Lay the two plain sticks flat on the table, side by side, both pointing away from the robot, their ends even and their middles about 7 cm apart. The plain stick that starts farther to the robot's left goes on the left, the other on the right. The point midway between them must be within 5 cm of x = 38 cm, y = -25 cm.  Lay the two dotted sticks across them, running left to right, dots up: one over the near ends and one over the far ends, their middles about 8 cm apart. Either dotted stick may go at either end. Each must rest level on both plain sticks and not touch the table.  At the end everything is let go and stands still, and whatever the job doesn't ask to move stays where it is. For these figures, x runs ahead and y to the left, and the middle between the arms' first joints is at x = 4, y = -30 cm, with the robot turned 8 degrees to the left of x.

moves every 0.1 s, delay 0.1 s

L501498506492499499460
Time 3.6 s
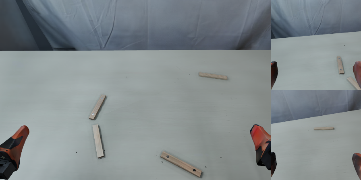C546 R573578301497524597598519499099 L433574300515516598599503485100

L503496511484499497460
L509495516479500494460
L515495517477501491477
L520498518477501489490
L525501518476502488500
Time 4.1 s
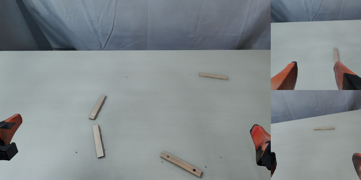C546 R573578301497524597598519499099 L436573305516537591599494485046

L527505520476501489500
L528507521475500491500
L529511522475498493500
L530514522475497494500
L530520522475496496500
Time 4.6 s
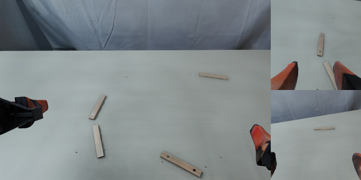C546 R573578301497524597598519499099 L447575314524563574597476489045

L531523521475496498500
L522517513483498499500
L521519511484497500500
L523524511482496500500
L521521510484496500500
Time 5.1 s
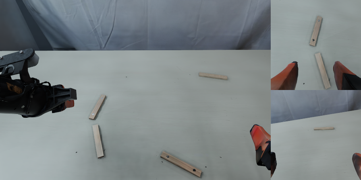C546 R573578301497524597598519499099 L457584321522582553596474501045

L521525508484495501500
L523529507482495502500
L520526505484495502500
L519529503484495504500
L520533501483494505500
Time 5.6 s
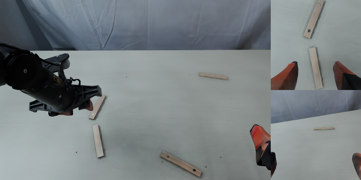C546 R573578301497524597598519499099 L465594325517592534597478512045

L518531500485495504500
L514531498485495505500
L512530496486495505500
L511528495487495505500
L509522495489496504500
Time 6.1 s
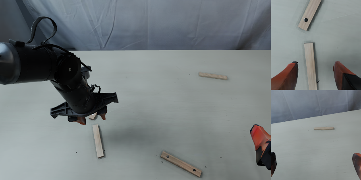C546 R573578301497524597598519499099 L471607326509598516597488522045

L506518494491496504500
L504515493492496504500
L503514492492497504500
L503512493493498503500
L502511494494498503500
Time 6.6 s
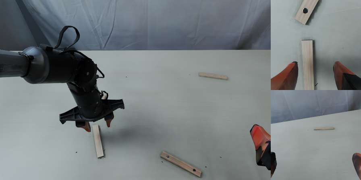C546 R573578301497524597598519499099 L473614324503600506596495527045

L502510494495498503500
L502510494495497503500
L502509494495498502500
L502506495496498502500
L501504496497499501500
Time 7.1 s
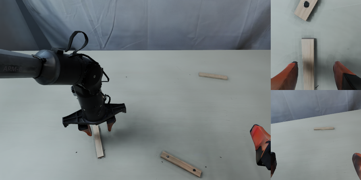C546 R573578301497524597598519499099 L473617323500600501596500529045

L501502497
L501502497
L501502497
L501502497
L501501498
hold
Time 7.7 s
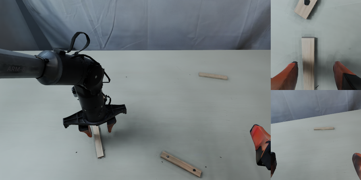C546 R573578301497524597598519499099 L473618322500600499595501530045

hold
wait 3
L499502498
L498504495
L498505493
L497506493
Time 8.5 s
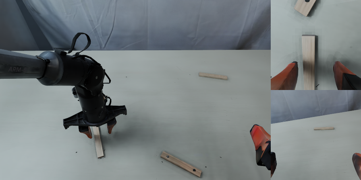C546 R573578301497524597598519499099 L473618321499600497595502530045

L498506494
L498505495
L498504495
L498504495502501499500
L500504498
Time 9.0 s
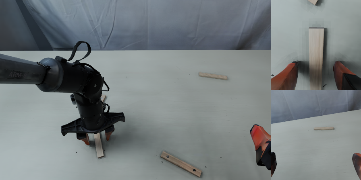C546 R573578301497524597598519499099 L472621318498600496595503530045

L501504500503501499500
L501504501503501498500
L500506501
L500500500500500500500
hold
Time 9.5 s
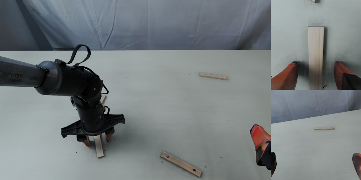C546 R573578301497524597598519499099 L472622317499600498595502530045

hold
hold
hold
R500487504496498495460 L500500500501500499460
R499475508492497489460 L500499500502501499460
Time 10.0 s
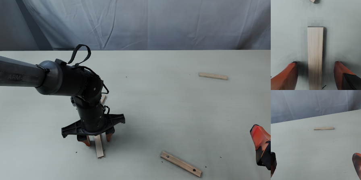C546 R573578301497525597598518499092 L472622318499600497595502530037

R499465516490495485460 L500499501502501499470
R499463521489494483473 L500499500501501499484
R499474518491495486486 L500499500501501500484
R500477521490494486500 L500496500501500500484
R500478526488494485500 L500493501
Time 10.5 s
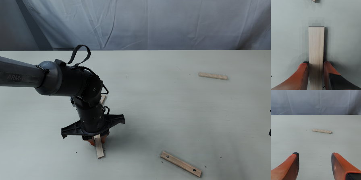C546 R572565307497536593600502503039 L472622317499600497595502530016

R500481525490494487500 L500492501
R500482529490493487500 L501490502501501500490
R499485533490492488500 L501488503501502500490
R499487532490493489500 L502488503
R500489535490493489500 L503487505500504500490
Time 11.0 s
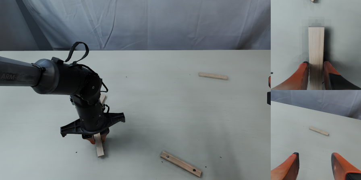C546 R572557318497550587598484513039 L473620317500600499596501530016

R500492538490492488500 L505486505500505500490
R500495536490492488500 L505487505500506500490
R501498538490491488500 L506487507500507500490
R501501540490491488500 L508486508500507500490
R501503539490491488500 L508487509500507501490
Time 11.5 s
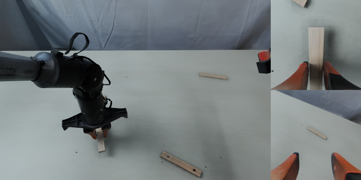C546 R571553334496561579593473525039 L475616319500600499597500524016

R502508540490491489500 L509490509500508501490
R502510540490490489500 L510493510500508501490
R501512540490490489500 L511494510499508501490
R502516539490490489500 L511496512499508502490
R502519539490490490500 L512498512499509502490
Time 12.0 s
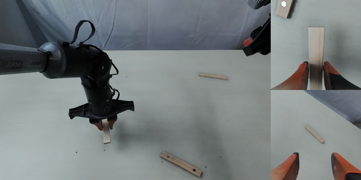C546 R572557351496572569584465541039 L479612324501600500599499515016

R502521538490489490500 L512500512499509502490
R502524536490489490500 L511502512500509501490
R502526535490489490500 L511503512500508501490
R502528534490489490500 L511504512500508502490
R501520522493492493500 L507503508499506502490
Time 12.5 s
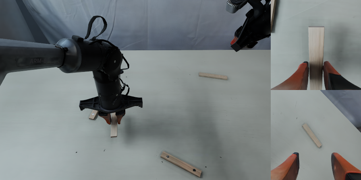C546 R572566367497581558573462557039 L485612328501600499600499505016

R501523520493491494500 L505504507499506502490
R501527522492490493500 L505505507499506502490
R501532527490489493500 L506507508500507501490
R501525519492492494500 L504505506500505501490
R501527516492491494500 L504505506500505501490
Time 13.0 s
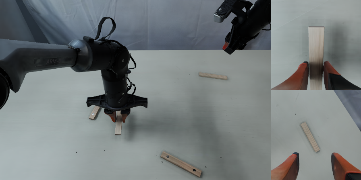C546 R573576377497587549562463569039 L488614331501600498600499498016

R501531517492490494500 L505506507500505501490
R501536520491488493500 L505507507500506501490
R501529514493491495500 L503506505500504501490
R501530511492491495500 L502506504500504501490
R501533511492490495500 L503506505501504501490
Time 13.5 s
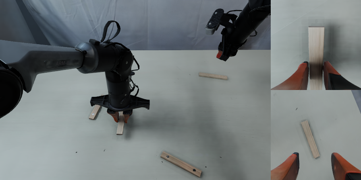C546 R573589384498592540551467579039 L489617332500600498600500493016

R502539513490488494500 L503507506501505500490
R501530508492491495500 L503505505501504500490
R501531505492490496500 L502505505
R501530504492490496500 L502505505
R501530504493489496500 L503505506
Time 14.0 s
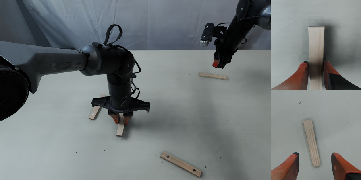C546 R574602388499595530539473588039 L490619333499600497599500490016

R501529502493491497500 L502505505
R501520500495494497500 L502504504
R501515499495494498500 L502503504
R501513499495494498500 L502503504
R501513498495494498500 L502503504
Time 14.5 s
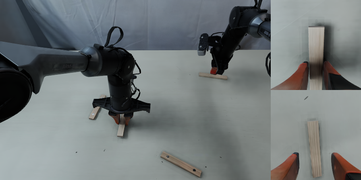C546 R574611390499597524529477593039 L490620333500600497599500490016

R501513497496495498500 L501503504
R501513497496496498500 L501503504
R501512498496496498500 L502503504
R501511498496496498500 L501503503
R500510497496496498500 L501503503
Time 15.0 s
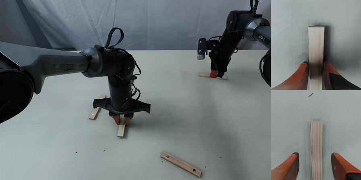C546 R575615390499598520524481595039 L490621333500600497599500490016

R500507497497497499500 L501503503
R500505498498498499500 L501503503
R499503498 L501503502
R499502498 L501502502
R500502498 L501501502
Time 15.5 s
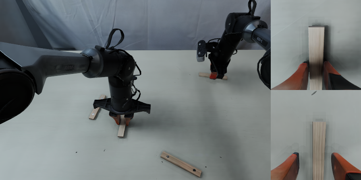C546 R575617389500598519523482596039 L490621333500600498599500489016

R500502498 L500500502
R500502498 L500500502
R499502499 L500499502
hold
hold
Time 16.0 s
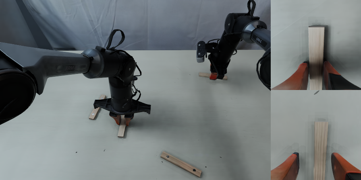C546 R575617389500598518521483596039 L490622334499600498599500489016

hold
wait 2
R503502501 L500499500500500500528
R505503502 L500499500500500500528
R507505503 L500498500500500500522
R508506503 L500498500500500500505
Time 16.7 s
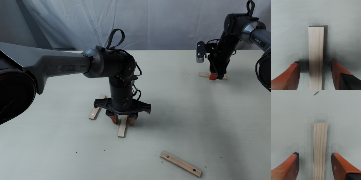C546 R575618389500598518521483596039 L490621334500600498599500489041

R508504502 L499498500
R508504501 L499496499
R507505502 L499494499
R507507502 L500492499
R506506501 L500493500
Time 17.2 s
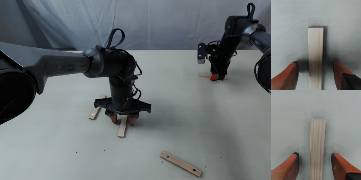C546 R576620390500598518520483596039 L491621334500600499599500488044

R505505501 L499491499
R504505501 L499488498
R504504501 L499489498
R504506500 L499488498
R503508499 L499488498
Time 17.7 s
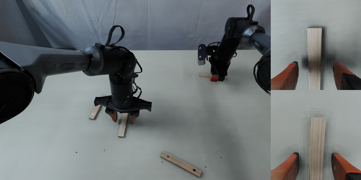C546 R577621391501598517520483596039 L491619334500600499599500488044

R503508499 L499489498
R503510499 L499492498
R504512499 L499494498
R500500500500500500500 L500500500
hold
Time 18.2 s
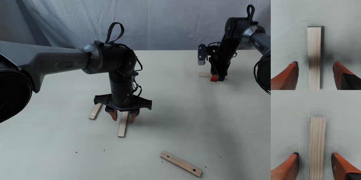C546 R577621391501598517520483596039 L491618335500600499599500488044

hold
hold
hold
R501502500500501500484
R500504500500501501484
